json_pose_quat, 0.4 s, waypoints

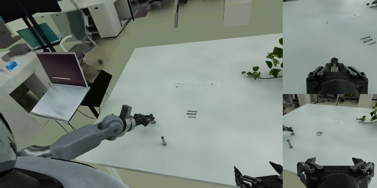R 304 -328 193, 79 25 -56, 29 -96 -1, 102. L 584 95 43, 70 -32 -64, -42 -91 0, 19. Camera 0 -205 801, 67 36 -65, 26 -93 -25
{"right": {"position": [0.304, -0.328, 0.193], "rotation": [0.072, -0.875, -0.130, -0.461], "gripper": 0.102}, "left": {"position": [0.584, 0.095, 0.043], "rotation": [0.092, 0.884, -0.192, 0.415], "gripper": 0.019}}

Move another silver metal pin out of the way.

{"left": {"position": [0.586, 0.094, 0.049], "gripper": 0.000}}
